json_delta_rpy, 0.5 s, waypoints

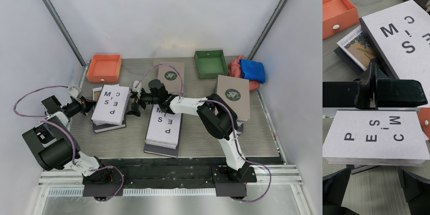R 337 193 118, 11 96 -25, 99 -11 -1, 92. L 355 390 116, 77 -57 -29, -59 -81 1, 0. Camera -112 24 853, 50 1 -87, -1 -100 -2

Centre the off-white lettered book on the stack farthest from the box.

{"right": {"position": {"x": 0.3, "y": 1.6, "z": -6.1}, "rotation": {"roll": -0.4, "pitch": 0.2, "yaw": -0.9}, "grip": 1.00}, "left": {"position": {"x": -1.8, "y": -5.8, "z": -5.6}, "rotation": {"roll": -0.1, "pitch": 1.4, "yaw": -0.7}}}
